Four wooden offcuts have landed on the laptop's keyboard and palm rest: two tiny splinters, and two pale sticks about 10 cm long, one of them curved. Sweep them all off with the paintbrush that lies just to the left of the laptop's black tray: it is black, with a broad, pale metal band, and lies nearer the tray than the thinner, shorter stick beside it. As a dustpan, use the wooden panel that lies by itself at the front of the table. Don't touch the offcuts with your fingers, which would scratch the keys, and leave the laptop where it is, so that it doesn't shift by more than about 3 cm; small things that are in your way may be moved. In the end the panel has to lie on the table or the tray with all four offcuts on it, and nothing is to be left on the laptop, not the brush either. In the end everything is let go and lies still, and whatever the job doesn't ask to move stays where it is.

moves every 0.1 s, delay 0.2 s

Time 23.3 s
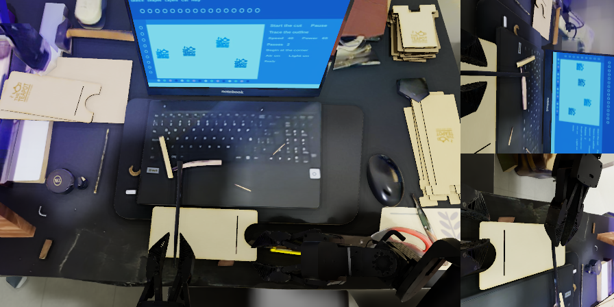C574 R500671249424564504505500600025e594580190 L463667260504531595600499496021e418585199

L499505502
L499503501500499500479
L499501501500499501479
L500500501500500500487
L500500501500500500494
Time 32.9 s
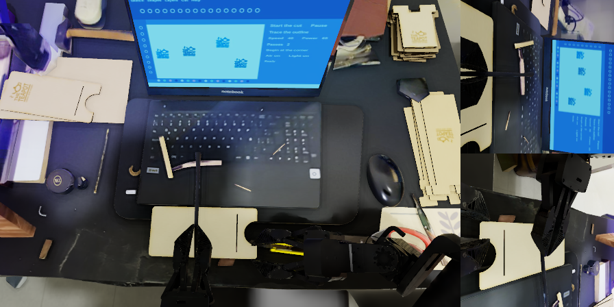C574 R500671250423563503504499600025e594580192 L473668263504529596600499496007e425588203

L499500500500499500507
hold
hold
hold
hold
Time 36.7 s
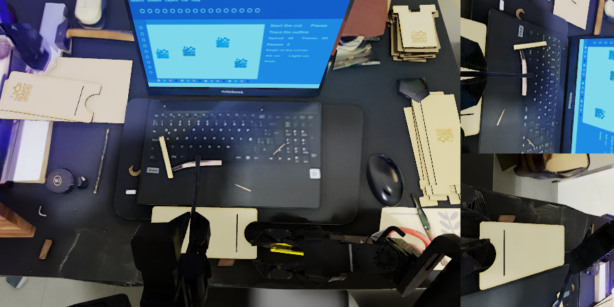C574 R500671250423563503504499600025e594580192 L474651267501576565600498502008e394571215

L501476522485498499493
L500477524485498499493
L501478527486498499493
L500480529486498500493
L500483529485498499493
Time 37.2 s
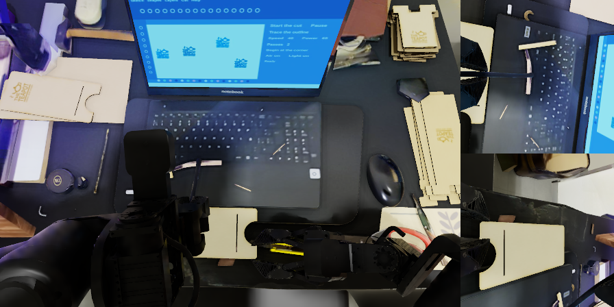C574 R500671250423563503504499600025e594580192 L474642272501594534600497506008e393568227

L499485530485497499493
L498488528487497500493
L499491522493499500493
L498496517493499500493
L499500512491499500493e505488525
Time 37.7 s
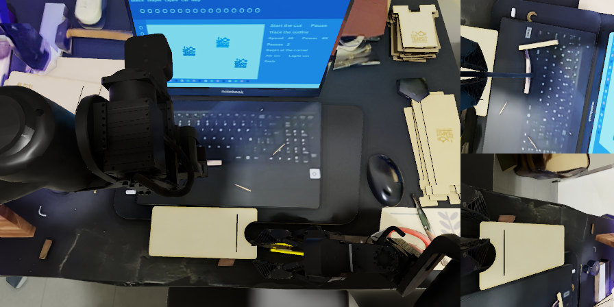C574 R500671250423563503504499600025e594580192 L475635282502600506600498509008e396565244

L498500514493499501493e505487524
L498499513495500501493
L499500510495500500493
L499501508494499500493
L499501508494499500493e504487518
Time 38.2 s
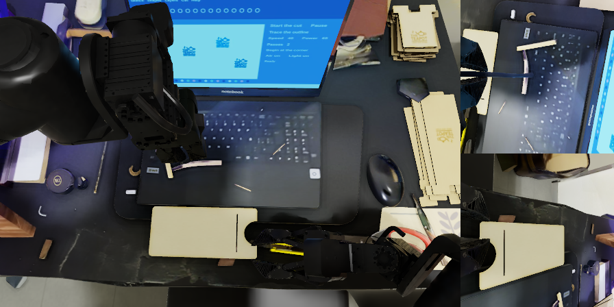C574 R500671250423563503504499600025e594580192 L474634287502600493599499510008e398560254

L500501508495499500493e503483520
L496500508
L498501504
hold
hold
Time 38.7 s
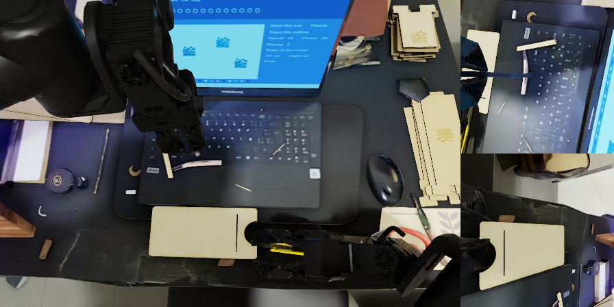C574 R500671250423563503504499600025e594580192 L474635290502599485599499512008e400556260

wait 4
R500500501500500501500 L500503500
R500500502 L499507500499499500493
L500506496
L501504492e497489506
L503502487500503500493e496486507
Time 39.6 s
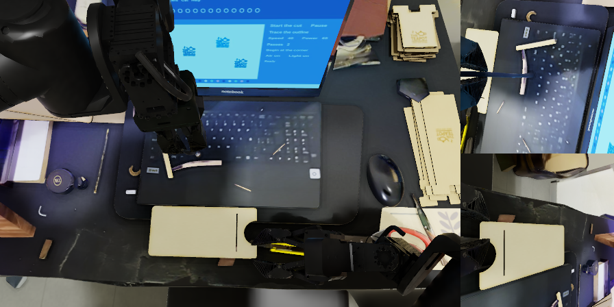C574 R500671250422562503503499600025e594581192 L474636290502599484599500513008e400556261

L500499486501505501493
L502499482500505500493
L503500480500505500493
L501501479500508501493e498492504
L500501478499511501493e499489507
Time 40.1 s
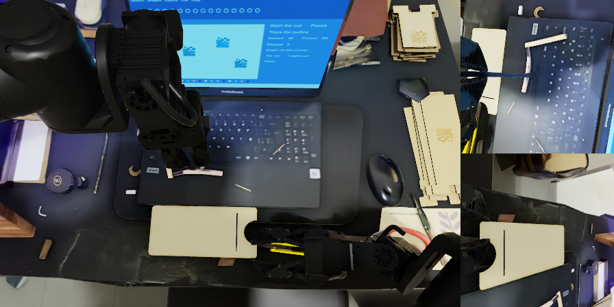C574 R500671250422562503504499600025e594581192 L476637283502599484600499507008e399553262

L498499481500508501493
L498499480500504500493
L498500479
L498501478e493493497
L498501477e494492499
